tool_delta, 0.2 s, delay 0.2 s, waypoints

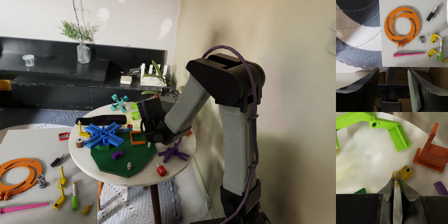R 46 527 692, 23 35 91, 97 0 -25, 6. L -427 323 457, -9 91 41, 98 0 21, 47. Camera 560, 6 55 83, 99 -11 0

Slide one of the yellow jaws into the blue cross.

R523494488499499500494 L500500500501500500501
